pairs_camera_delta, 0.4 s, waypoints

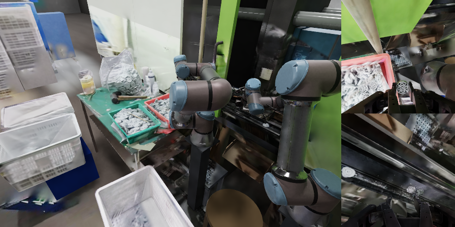R 513 -32 1303, 19 42 89, -94 -19 29, 50. L 118 -67 1264, 20 85 48, 41 37 -83, 28. Camera 823, 0 -83 -56

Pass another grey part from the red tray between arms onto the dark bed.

R: position x=+3 y=-2 z=-9 rotation rx=+0.5 ry=-2.5 rz=-1.7 grip=+1 | L: position x=+46 y=-31 z=-76 rotation rx=-5.0 ry=-4.2 rz=-15.1 grip=-11
